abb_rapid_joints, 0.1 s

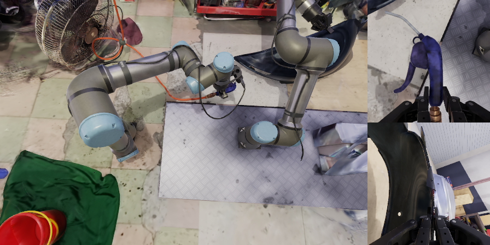R joints -93 -142 -33 -168 43 96, 563 -764 331, -68 -71 -17, -34 10 93, 5. L joints -148 -100 -94 -65 90 9, 205 -172 248, 8 -18 -98, -92 -40 0, 28. Camera -200 5 1067, 26 2 -96, 5 -100 0
T_ROB_R: MoveAbsJ [-92.5,-142.1,-33.1,-168.4,43.4,95.8], vmax, fine, tool0;
T_ROB_R: g_MoveTo 5.4;
T_ROB_L: MoveAbsJ [-147.7,-99.9,-94.4,-65.4,89.5,8.7], vmax, fine, tool0;
T_ROB_L: g_MoveTo 28.2;

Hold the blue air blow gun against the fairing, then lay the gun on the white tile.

T_ROB_R: MoveAbsJ [-99.3,-146.1,-32.6,-168.8,31.3,91.5], vmax, fine, tool0;
T_ROB_R: g_MoveTo 0.1;
T_ROB_L: g_MoveTo 0.0;
